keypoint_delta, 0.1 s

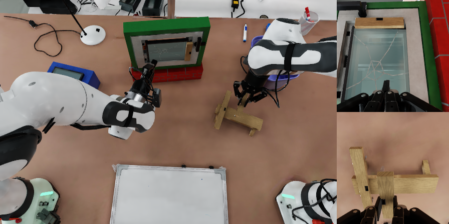R 317 798 369, -12 93 -35, 93 -2 -37, 24. L -55 745 532, 37 -2 93, 0 100 2, 0. Camera 927, 1 93 38, 100 -1 0

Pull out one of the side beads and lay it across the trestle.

R504506504515494480471495497 L498499499500495500500504500
